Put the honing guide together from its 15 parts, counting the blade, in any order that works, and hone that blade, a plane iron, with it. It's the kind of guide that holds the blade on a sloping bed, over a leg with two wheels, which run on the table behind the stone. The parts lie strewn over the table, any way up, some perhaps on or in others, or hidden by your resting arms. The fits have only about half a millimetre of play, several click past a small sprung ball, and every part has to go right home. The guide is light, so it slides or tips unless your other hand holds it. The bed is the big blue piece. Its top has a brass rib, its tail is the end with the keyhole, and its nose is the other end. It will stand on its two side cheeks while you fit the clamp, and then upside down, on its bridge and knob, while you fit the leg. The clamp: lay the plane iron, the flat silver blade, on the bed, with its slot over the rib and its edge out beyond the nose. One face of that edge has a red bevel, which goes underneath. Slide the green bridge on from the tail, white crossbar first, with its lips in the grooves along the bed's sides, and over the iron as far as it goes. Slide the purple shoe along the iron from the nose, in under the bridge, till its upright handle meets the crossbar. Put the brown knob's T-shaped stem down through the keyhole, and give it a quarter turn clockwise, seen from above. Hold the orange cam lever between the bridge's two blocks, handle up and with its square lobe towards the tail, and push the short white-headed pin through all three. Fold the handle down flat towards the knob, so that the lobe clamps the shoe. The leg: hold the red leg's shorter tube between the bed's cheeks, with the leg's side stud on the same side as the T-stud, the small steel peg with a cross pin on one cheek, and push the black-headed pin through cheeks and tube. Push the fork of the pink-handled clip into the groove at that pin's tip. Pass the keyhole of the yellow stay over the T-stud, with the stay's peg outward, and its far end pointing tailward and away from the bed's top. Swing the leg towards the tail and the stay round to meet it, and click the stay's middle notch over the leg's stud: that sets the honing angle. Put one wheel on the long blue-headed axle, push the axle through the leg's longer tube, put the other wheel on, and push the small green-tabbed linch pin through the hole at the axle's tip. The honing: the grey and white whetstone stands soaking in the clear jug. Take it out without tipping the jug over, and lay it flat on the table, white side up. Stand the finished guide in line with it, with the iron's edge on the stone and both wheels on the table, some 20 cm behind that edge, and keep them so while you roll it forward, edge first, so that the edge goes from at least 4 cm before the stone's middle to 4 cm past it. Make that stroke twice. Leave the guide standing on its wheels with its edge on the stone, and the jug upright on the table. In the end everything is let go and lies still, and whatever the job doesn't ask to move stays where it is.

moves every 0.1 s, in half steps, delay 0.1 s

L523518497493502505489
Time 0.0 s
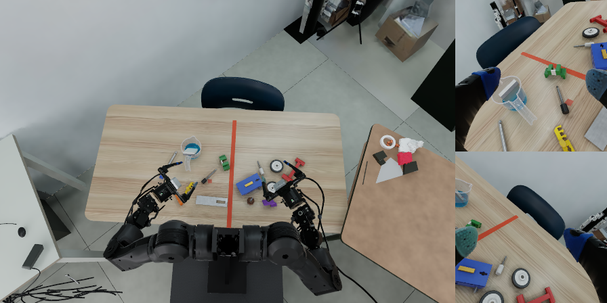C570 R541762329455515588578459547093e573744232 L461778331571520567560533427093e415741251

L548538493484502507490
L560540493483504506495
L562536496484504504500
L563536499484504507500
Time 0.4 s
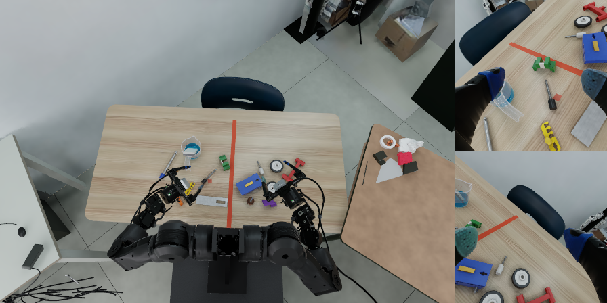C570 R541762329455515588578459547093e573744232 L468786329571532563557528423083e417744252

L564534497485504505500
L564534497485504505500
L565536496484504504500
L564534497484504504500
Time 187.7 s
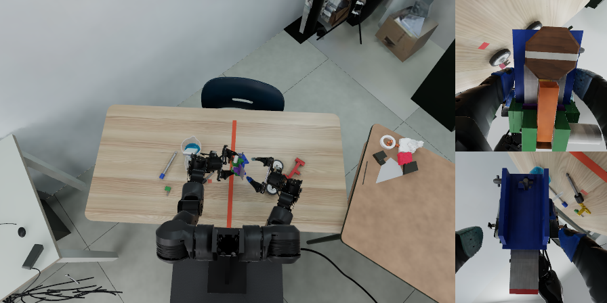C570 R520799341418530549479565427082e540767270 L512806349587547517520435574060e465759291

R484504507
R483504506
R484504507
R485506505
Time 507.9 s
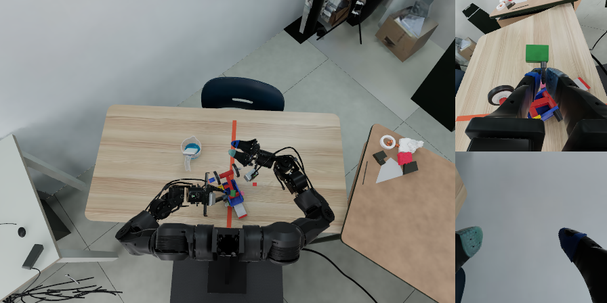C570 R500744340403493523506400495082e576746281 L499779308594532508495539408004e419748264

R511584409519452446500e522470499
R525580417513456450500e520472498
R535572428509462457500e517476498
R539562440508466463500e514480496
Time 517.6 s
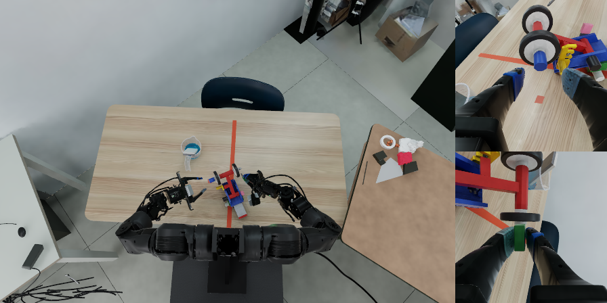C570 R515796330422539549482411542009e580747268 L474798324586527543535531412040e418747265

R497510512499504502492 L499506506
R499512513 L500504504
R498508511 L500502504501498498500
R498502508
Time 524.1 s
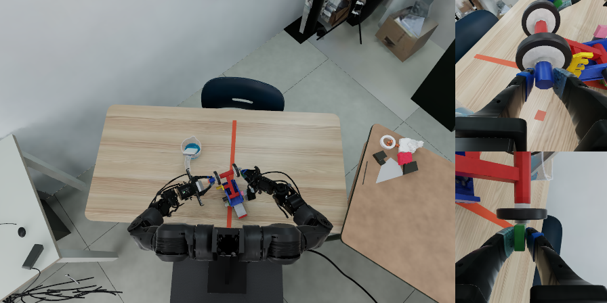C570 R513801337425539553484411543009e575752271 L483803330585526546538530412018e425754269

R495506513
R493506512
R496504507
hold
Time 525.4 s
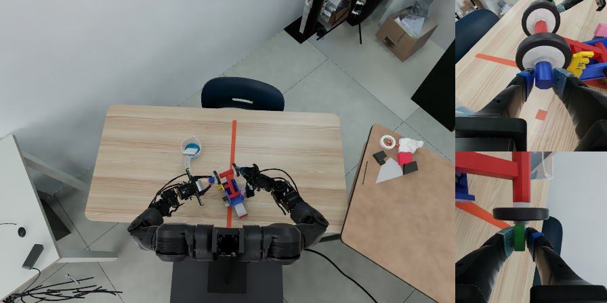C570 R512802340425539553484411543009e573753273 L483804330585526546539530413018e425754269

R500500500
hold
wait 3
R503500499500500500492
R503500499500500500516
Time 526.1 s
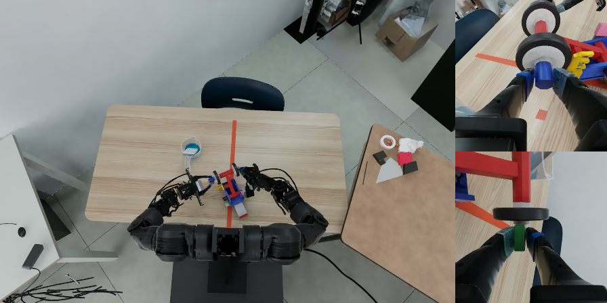C570 R512802340424539553484411543009e573753273 L483804330585526546539530413018e425754269

R502500501500500500516
R500500500500498500512
L498502503
L498500503
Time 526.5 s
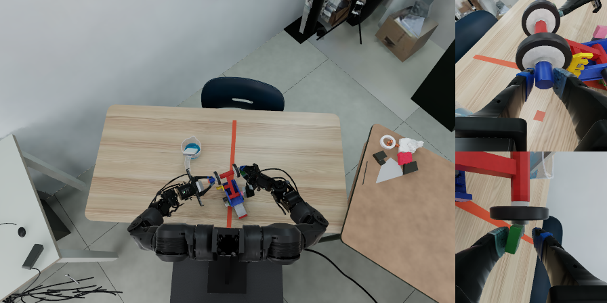C570 R512802340425539553484411543024e573753273 L483803329585526545537529412018e425754269

hold
hold
hold
hold
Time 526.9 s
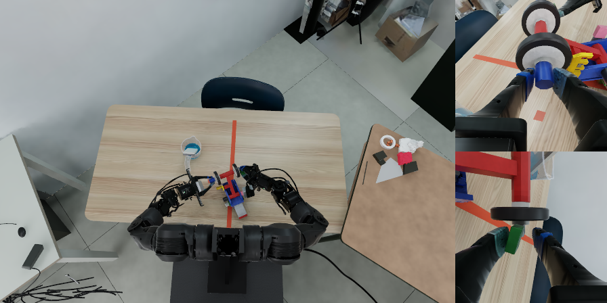C570 R512802340424539553484411543024e573753273 L483803329585526545538529412018e425754269

R513492489
R524486482
R531488479
R523494488
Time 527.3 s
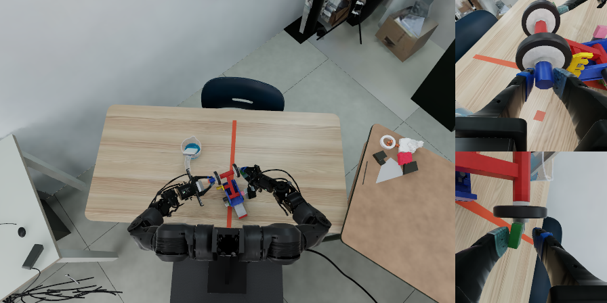C570 R514801338424539552483411542024e575751272 L483803329585526545538529412018e425754269

R517492491
R514490492
R517490491
R517492491
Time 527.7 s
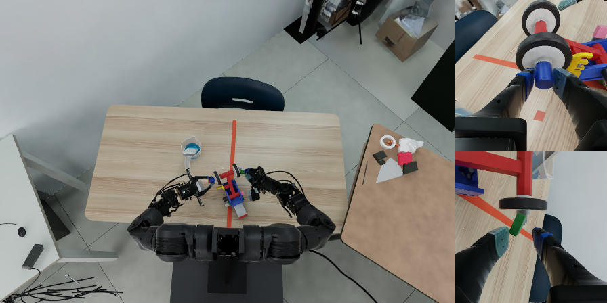C570 R517800336424540552483411543024e577749270 L483803329585526545538529412018e425754269

R514492492
R514492492
R514492492
R510494494
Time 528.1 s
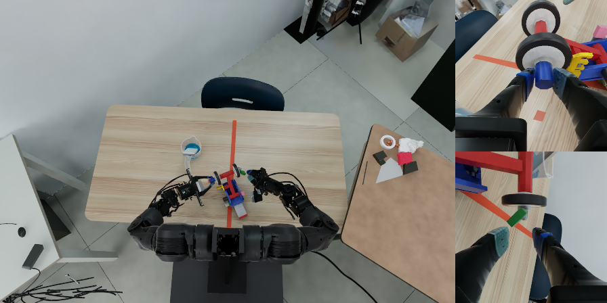C570 R520799334424540552483411543024e579748269 L483803329585526545538529412018e425754269

R505496499
R502496501
R502496501
R502496501
R502496501
hold
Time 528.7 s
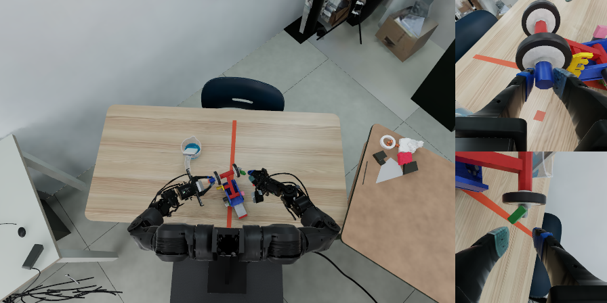C570 R520798334424540552483411543024e580747268 L483803329585526545538529412018e425754269

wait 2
L500500500500500500516
L500500500500500500516
L500502500500500500512
hold
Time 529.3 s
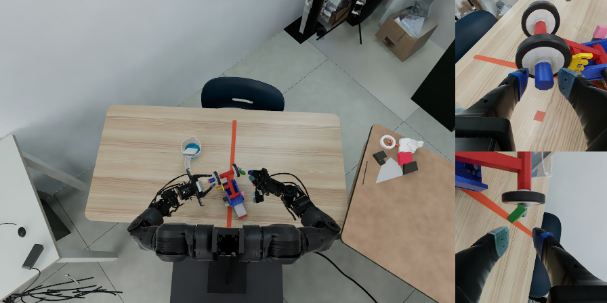C570 R520798334424539552483411543024e580747268 L483803329585526545538529412032e425754269

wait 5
L483494493
L471490486
L466492483
L476496489
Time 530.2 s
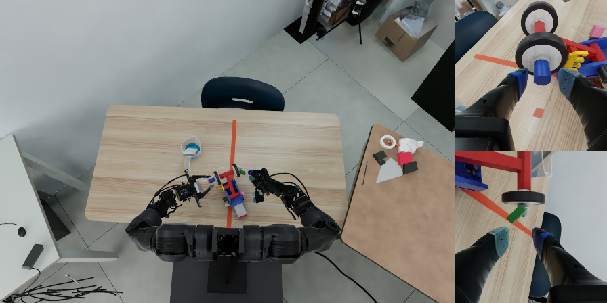C570 R520798334424539552483411543024e580747268 L481803328586526545537529412032e424753268

L480496491
L483494490
L480494491
L482494492
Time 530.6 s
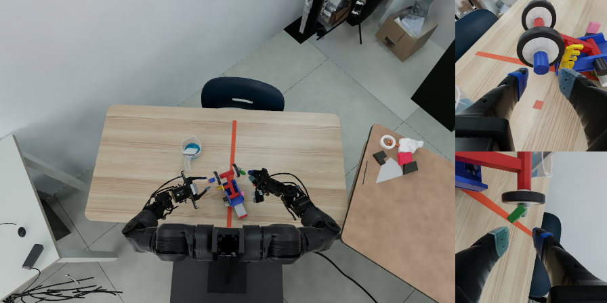C570 R520798334424539552483411543024e580747268 L478802326585526545537529412032e422751267

L482494492
L482496492
L483496493
L489498496
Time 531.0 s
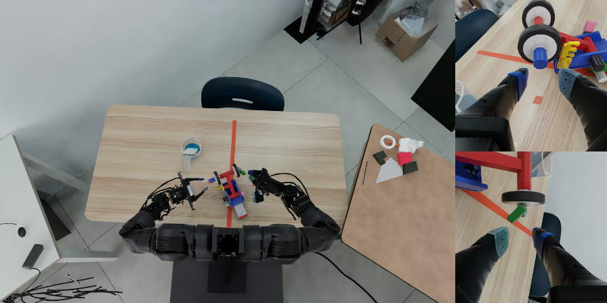C570 R520798334424539552483411543024e580747268 L475801325585526545537529412032e420749266

L495498497
hold
hold
hold
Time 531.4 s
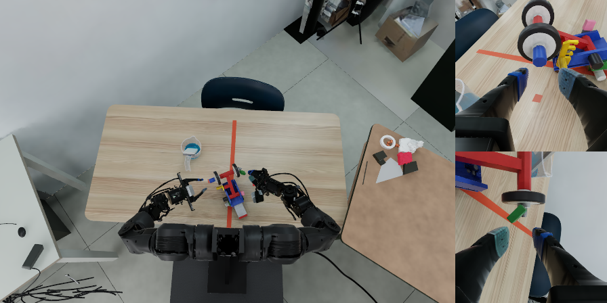C570 R520798334424539552483411543024e580747268 L474801324585527545537529412032e420749265

hold
hold
hold
hold
L494490515488488505540
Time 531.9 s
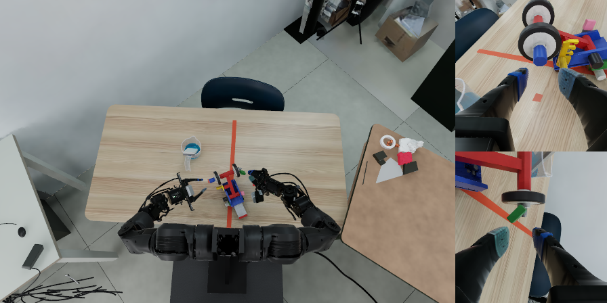C570 R520798334424539552483411543024e580747268 L474801324585527545537529412032e419748265

L488480525478478510540
L485474526475476511525
L484480523472476512506
L486484524471476514500
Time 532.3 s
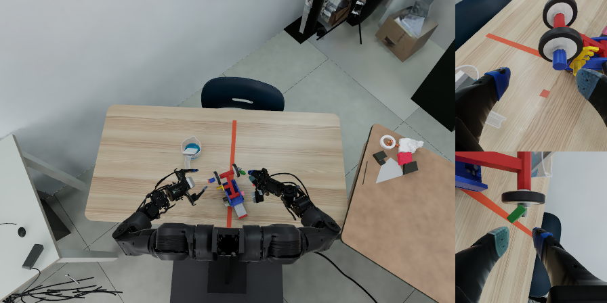C570 R520798334424539552483411543024e580747268 L472797330575538554550519416072e416745264

L488482525472476512500
L487482527472476512500
L487482531474476513500
L488480537477476512500
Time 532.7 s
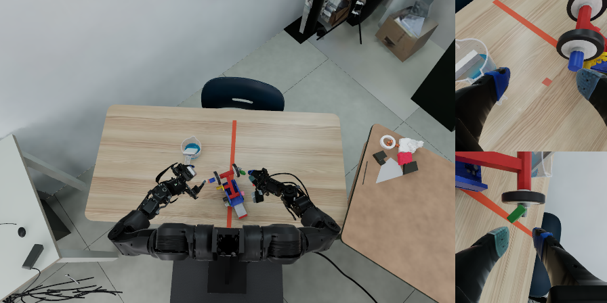C570 R520798334424539552483411543024e580747268 L468795334561557555564506423072e415742264

L490480538478476510500
L491482539478476510500
L496482539477476508500
L497482542477476508500
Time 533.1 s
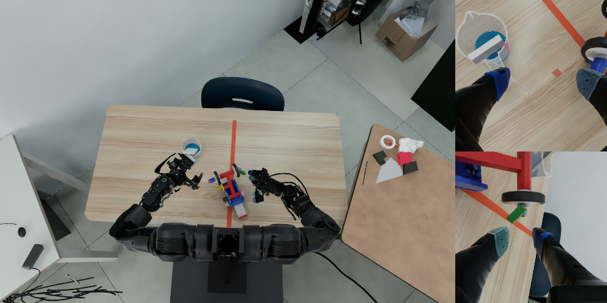C570 R520798334424539552483411543024e580747268 L464794340543573552577500437072e416743269

L496482544479476509500
L496486544479476509500
L499488541477476508500
L500492539476476509500
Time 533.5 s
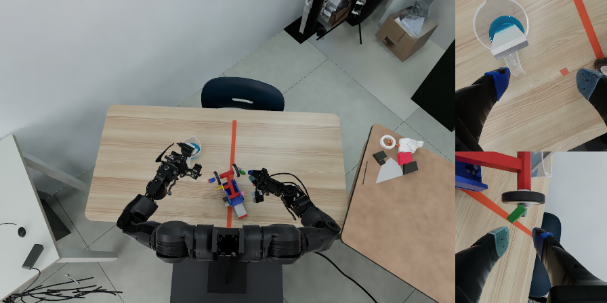C570 R520798334424539552483411543024e580747268 L460793347527585545588496453072e420746277

L501490542476476509500
L501492542476476509500
L500492544478476510500
L502494540481480510500
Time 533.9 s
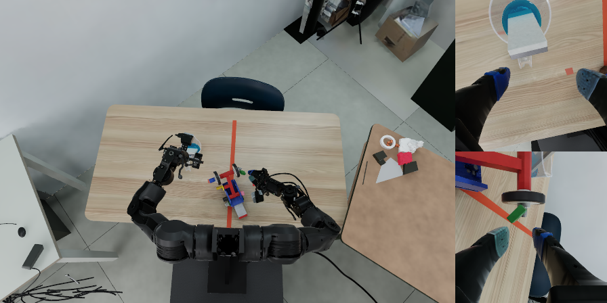C570 R520798334424539552483411543024e580747268 L457794353513594530596496473072e427747288

L505496535483484506500
L505496528485486505500
L505496524488488505500
L504498521490490506500e521476535
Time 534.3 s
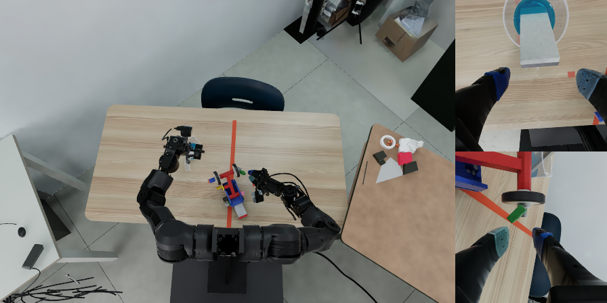C570 R520798334424539552483411543024e580747268 L456794358504598519599498486072e434744297

L503500518490492506500e520474533
L500496521493492505500
L501494522493492505500
L506498513495496501500
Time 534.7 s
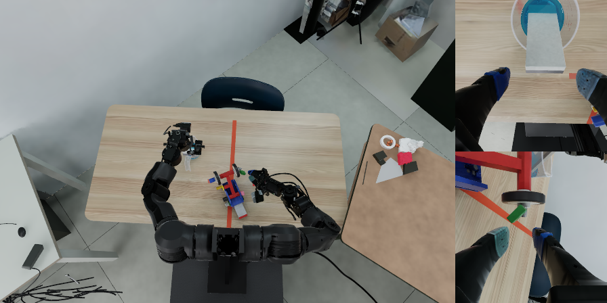C570 R520798334424539552483411543024e580747268 L454796360499599511600501494072e438741303

L511496509
L507496504
L505496503
L503496502
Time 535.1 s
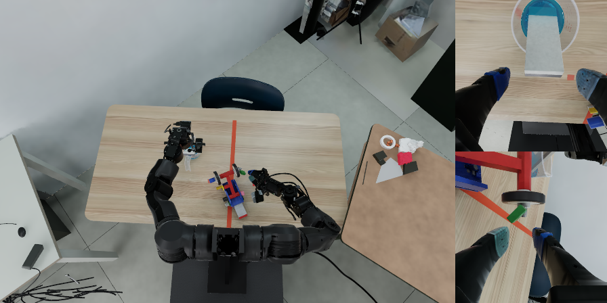C570 R520798334424539552483411543024e580747268 L455796361499600510600501496072e441740305

L503496502
L503498502
hold
hold
hold
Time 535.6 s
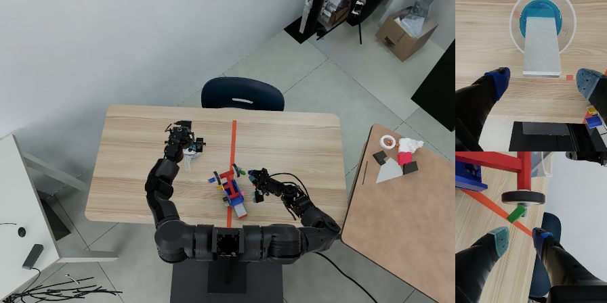C570 R520798334424539552483411543024e580747268 L455795362499600510600501495072e441740305

hold
L500506500
L500512500
L500516500
L502518501
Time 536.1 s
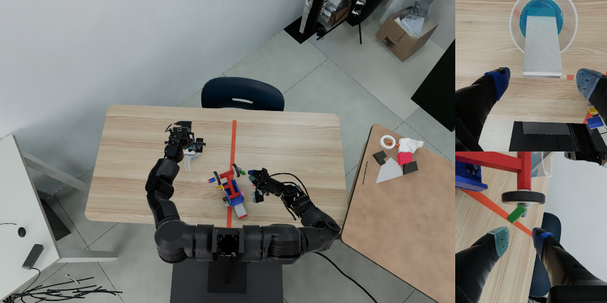C570 R520798334424539552483411543024e580747268 L455796362499600509600501495072e442740305

L502518501499502502500
L503520499
L503518499
L502518501
